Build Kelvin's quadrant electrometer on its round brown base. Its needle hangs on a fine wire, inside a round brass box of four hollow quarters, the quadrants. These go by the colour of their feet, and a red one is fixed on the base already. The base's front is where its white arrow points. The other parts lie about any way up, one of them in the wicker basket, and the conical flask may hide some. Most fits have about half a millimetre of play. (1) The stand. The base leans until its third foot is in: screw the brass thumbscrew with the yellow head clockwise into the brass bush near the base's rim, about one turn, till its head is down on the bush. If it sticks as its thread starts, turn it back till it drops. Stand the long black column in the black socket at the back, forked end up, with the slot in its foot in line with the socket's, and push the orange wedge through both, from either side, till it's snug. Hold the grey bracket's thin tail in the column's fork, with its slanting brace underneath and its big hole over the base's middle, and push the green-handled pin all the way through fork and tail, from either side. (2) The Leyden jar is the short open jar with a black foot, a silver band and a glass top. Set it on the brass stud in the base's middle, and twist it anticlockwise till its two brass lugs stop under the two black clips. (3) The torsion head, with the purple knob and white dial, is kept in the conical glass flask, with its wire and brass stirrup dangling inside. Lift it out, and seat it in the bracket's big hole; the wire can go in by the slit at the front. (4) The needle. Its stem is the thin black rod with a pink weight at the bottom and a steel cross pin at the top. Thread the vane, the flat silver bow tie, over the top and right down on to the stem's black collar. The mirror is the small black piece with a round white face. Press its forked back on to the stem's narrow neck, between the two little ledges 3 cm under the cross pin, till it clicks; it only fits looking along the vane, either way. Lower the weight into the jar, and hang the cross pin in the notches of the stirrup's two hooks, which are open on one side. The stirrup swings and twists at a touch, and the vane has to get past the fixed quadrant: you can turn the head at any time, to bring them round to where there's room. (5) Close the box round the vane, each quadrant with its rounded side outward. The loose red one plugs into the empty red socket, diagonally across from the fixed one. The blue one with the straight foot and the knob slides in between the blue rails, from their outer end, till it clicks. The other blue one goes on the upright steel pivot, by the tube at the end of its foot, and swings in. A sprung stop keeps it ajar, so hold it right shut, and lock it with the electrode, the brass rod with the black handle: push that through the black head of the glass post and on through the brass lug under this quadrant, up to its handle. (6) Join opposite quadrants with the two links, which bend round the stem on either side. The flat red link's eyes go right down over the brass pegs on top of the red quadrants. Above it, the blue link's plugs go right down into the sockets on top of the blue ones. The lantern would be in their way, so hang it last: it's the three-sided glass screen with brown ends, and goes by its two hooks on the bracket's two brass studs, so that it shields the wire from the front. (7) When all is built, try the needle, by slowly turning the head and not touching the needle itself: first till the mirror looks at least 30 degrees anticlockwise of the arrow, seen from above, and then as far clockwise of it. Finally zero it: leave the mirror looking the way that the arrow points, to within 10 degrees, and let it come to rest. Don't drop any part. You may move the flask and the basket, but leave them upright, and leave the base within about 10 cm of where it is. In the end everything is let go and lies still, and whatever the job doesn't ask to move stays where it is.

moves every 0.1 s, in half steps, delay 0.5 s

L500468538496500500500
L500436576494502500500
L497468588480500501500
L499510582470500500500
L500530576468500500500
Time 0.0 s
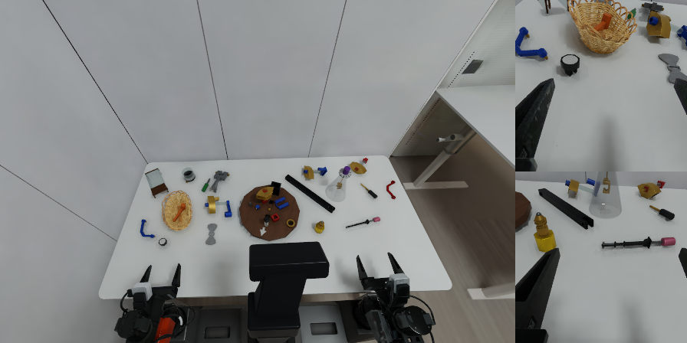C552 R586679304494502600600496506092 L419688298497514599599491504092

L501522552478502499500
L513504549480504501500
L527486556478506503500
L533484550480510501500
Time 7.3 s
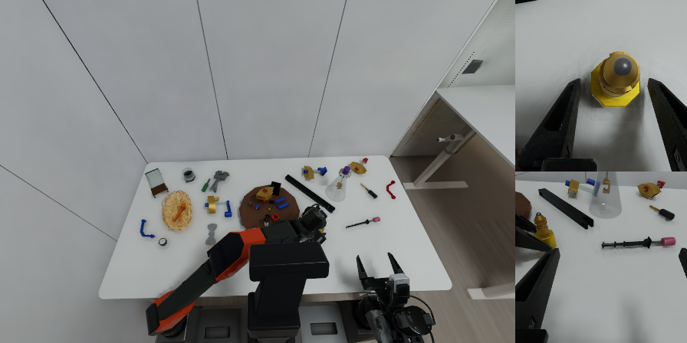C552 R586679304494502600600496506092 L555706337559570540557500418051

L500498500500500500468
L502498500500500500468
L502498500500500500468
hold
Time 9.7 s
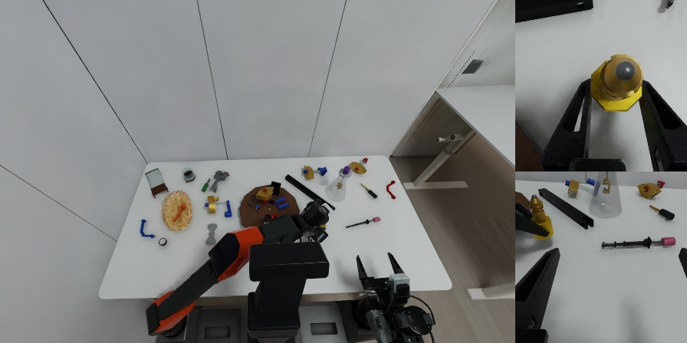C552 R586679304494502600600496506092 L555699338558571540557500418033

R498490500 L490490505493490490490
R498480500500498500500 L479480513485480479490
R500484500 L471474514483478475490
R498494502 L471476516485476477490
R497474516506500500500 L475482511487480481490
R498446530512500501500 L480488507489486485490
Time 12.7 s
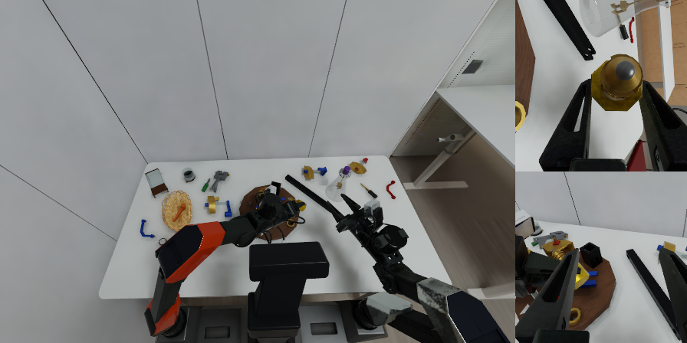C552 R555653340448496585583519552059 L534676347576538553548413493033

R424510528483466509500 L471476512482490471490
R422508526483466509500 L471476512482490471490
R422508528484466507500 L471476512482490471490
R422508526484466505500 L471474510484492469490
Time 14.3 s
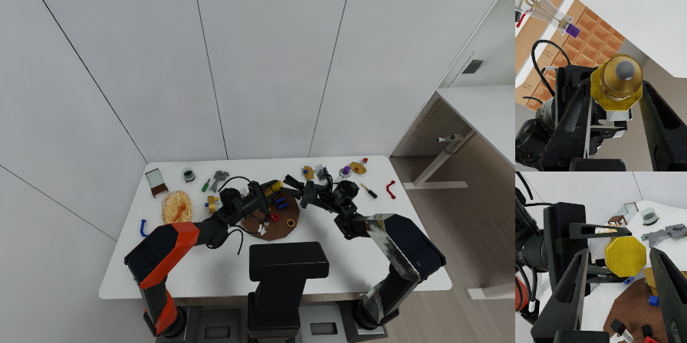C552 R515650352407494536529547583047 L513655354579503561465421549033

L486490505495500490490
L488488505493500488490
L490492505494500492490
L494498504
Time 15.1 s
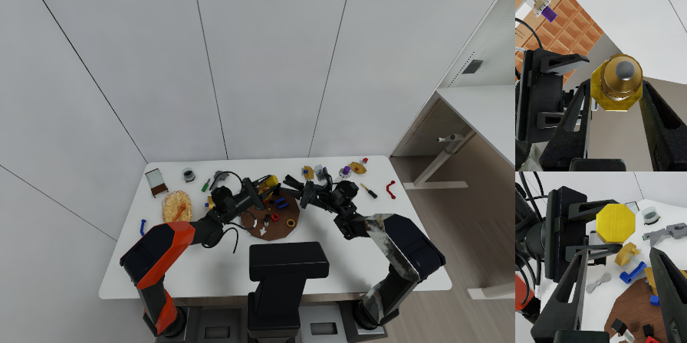C552 R515650351407494536529547583047 L509650356578495562452433556033

R469494512498502502500
R473498511
R476504507
R477502509
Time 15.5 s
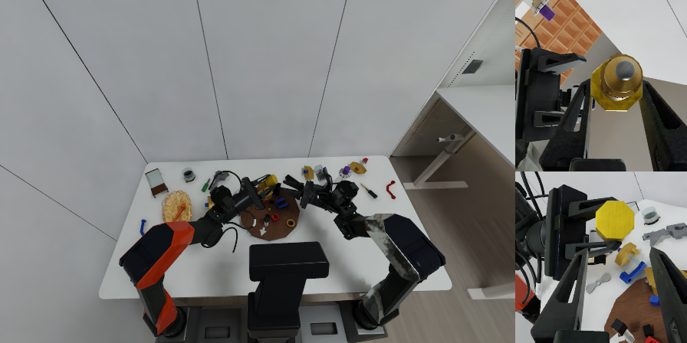C552 R515650351407494536529547583047 L508650356578495562451434557033

R479500509
R488502507
R490502507
R488502507
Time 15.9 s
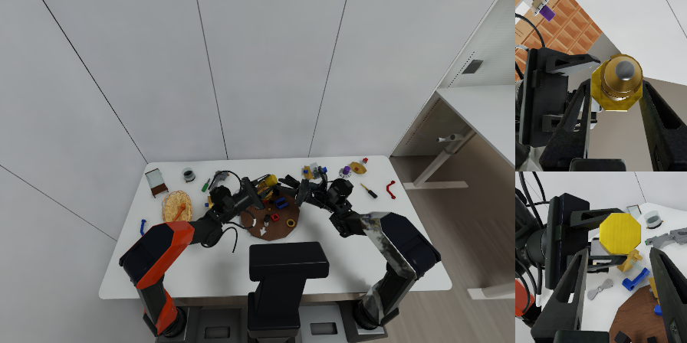C552 R511649353407493536529548583047 L508650356578495562451434557033

R490502505
R490502505
R488502507
R490502505
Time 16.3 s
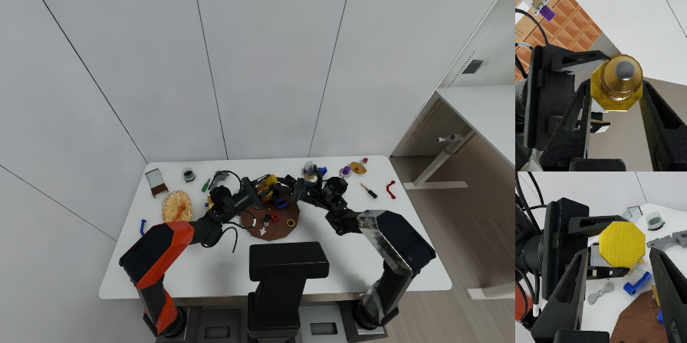C552 R508649354407493536528548583047 L508650356578495562451434557033

R494504504
R498504504
R500502504502502500460
R502502502502502500460
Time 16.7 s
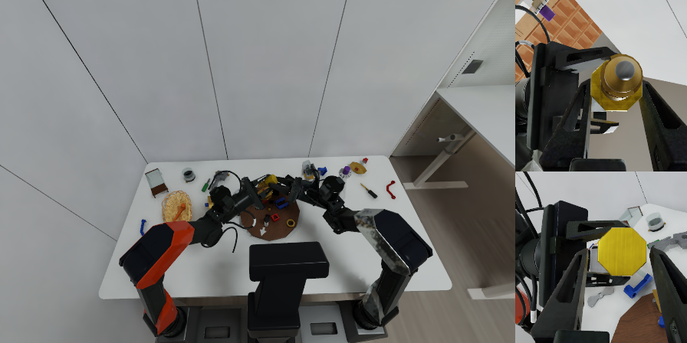C552 R505649355407493536528549583047 L508650356578495562451434557033

R502502502502500498468
R502500502502500500468
R502500502500500500468
hold
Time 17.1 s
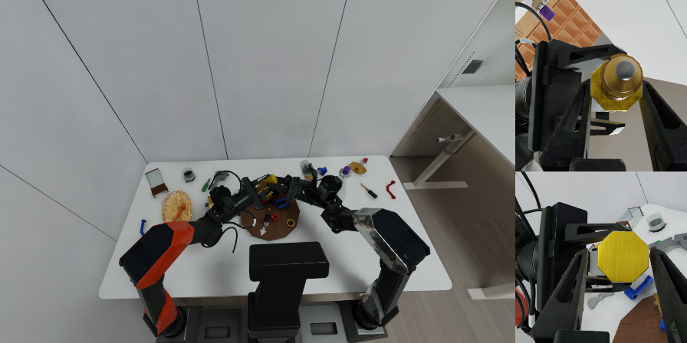C552 R504649355407493536528549583040 L508650356578495562451434557033

hold
hold
hold
L502506502500498500514
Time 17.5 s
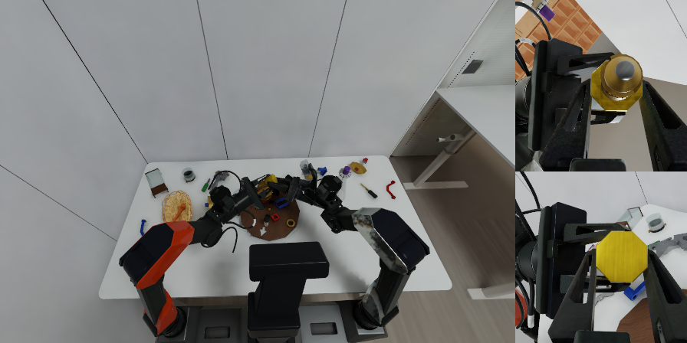C552 R504649355407493536528549583033 L508650356578495562451434557033

L502512502498498500512
L488510491498500500510
R500496500 L477512483
R500494498 L481508485
R500494498 L481502485
R500494498 L481508485
R500496498 L479508485
R500496498 L483508489
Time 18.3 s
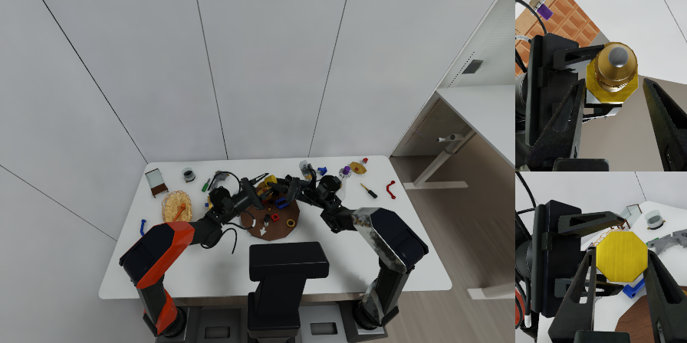C552 R504650356407494536529550582033 L508650356578494562450434556044

R500496498 L485508489
L487508489
L487508489
L486508491
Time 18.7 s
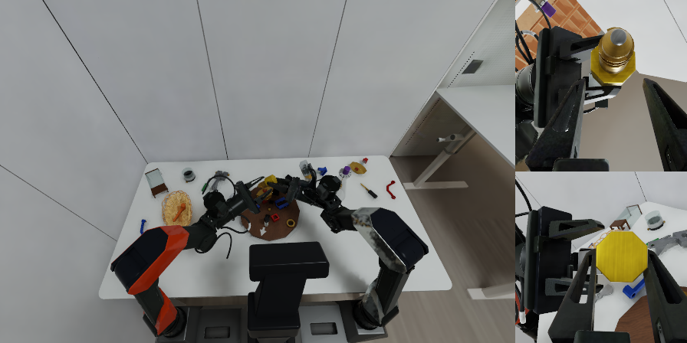C552 R504650356407494536529549582033 L503650352578494562450434557044

L490508495
L494506498
L498506498
L498506500
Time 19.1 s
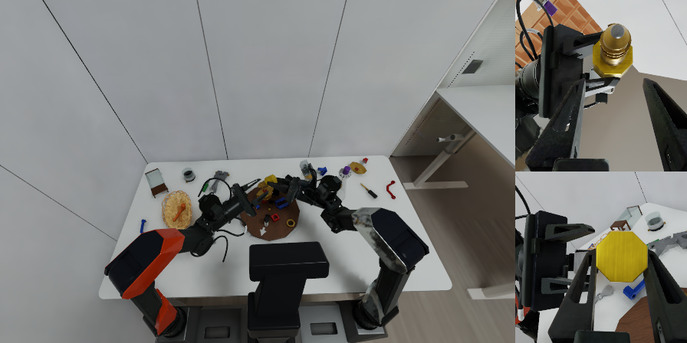C552 R504650355407494536529549582033 L501650350578494562450434556044

L498508500
L498508500
L500506500
hold
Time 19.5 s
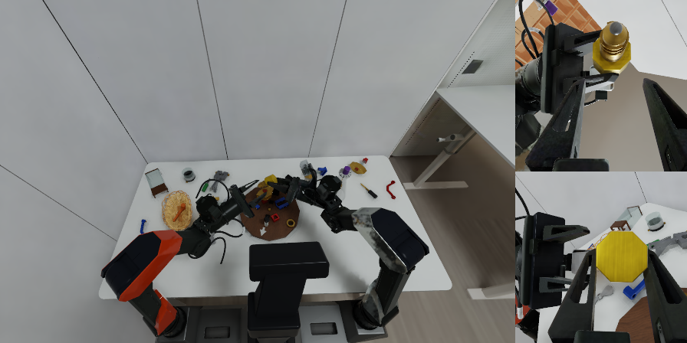C552 R504649355407493536529549582033 L499651349578494562450434556044

hold
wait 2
R508506496507502486490 L494504496511500513505
R514512493514502473490 L488508491523500523505
R519508489516500469490 L482508491525500525507
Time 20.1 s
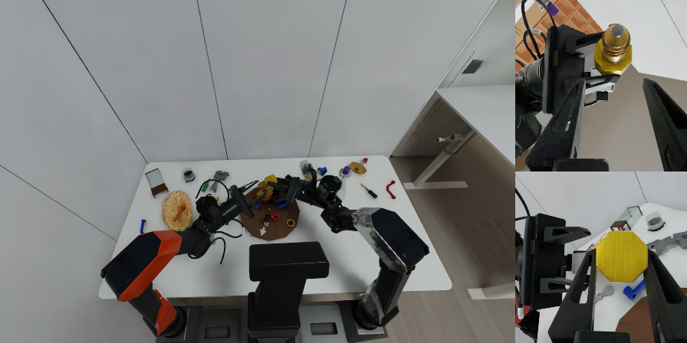C552 R504649355407493536529549582033 L499651349578495562450434557044

R521502487516498469490 L482508491525500525505
R521506487514496469490 L482506491525500525507
R519508489514492469490 L485508489525502525505
R519510489514490469490 L485508489525502525507
R519514491512490469490 L482508491525502525505
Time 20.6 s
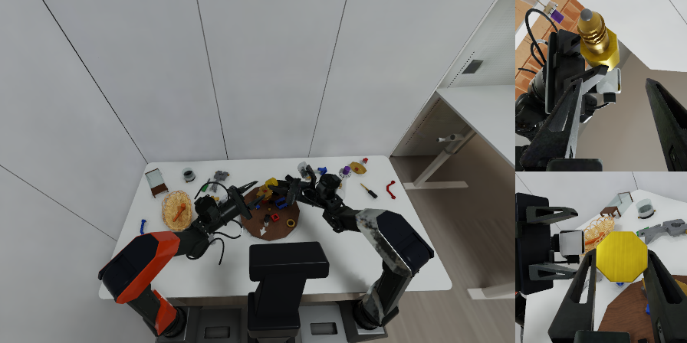C552 R505653354407504536535541584033 L498652348579497562458424549049

R519516489510486470490 L482506491527502526507
R519516491510484470490 L482506491527502526505
R519520491510482470490 L483508489525504525507
R516524493508480472490 L482508491525504523505
